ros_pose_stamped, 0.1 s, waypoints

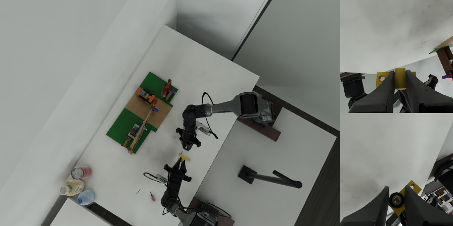R 249 37 73, -31 59 -75, -88 12 46, 19. L 237 109 65, 18 -83 -53, 96 2 29, 14. Camera 291 131 1440, 8 -14 -99, -86 -50 0
right_pose: {position: {x: 0.2487, y: 0.0374, z: 0.0733}, orientation: {x: -0.562, y: 0.747, z: 0.350, w: 0.058}}
right_gripper: {position: 0.0194}
left_pose: {position: {x: 0.2367, y: 0.1094, z: 0.0647}, orientation: {x: 0.662, y: 0.574, z: -0.232, w: 0.423}}
left_gripper: {position: 0.0138}

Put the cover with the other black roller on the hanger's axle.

right_pose: {position: {x: 0.2529, y: 0.0389, z: 0.0743}, orientation: {x: -0.564, y: 0.746, z: 0.349, w: 0.065}}
right_gripper: {position: 0.0171}
left_pose: {position: {x: 0.2365, y: 0.1095, z: 0.0646}, orientation: {x: 0.663, y: 0.573, z: -0.230, w: 0.424}}
left_gripper: {position: 0.0000}
